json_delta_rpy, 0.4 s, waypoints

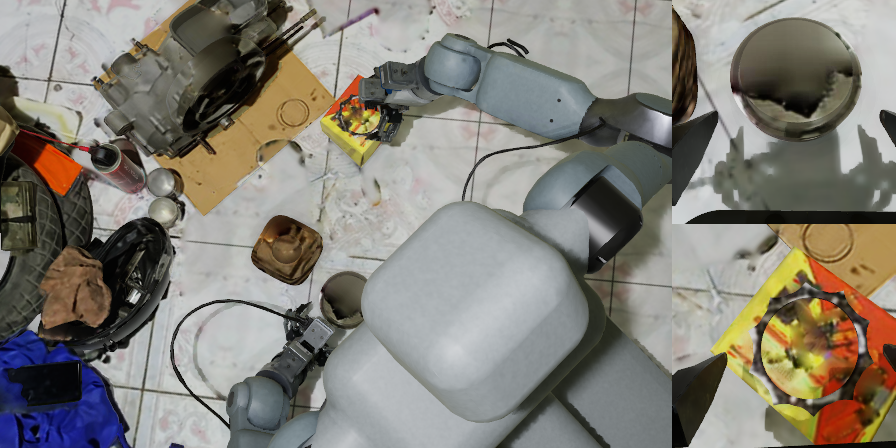R 387 -258 102, 31 36 -88, 76 -65 0, 100. L 145 64 59, 10 -66 -74, -99 -14 0, 100. Camera 78 116 1739, 12 -11 -99, -69 -72 0

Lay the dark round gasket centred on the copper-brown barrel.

{"right": {"position": {"x": 5.0, "y": -2.6, "z": -0.5}, "rotation": {"roll": -0.6, "pitch": -0.1, "yaw": -1.1}, "grip": 1.00}, "left": {"position": {"x": -0.1, "y": -0.2, "z": 0.0}, "grip": 1.00}}
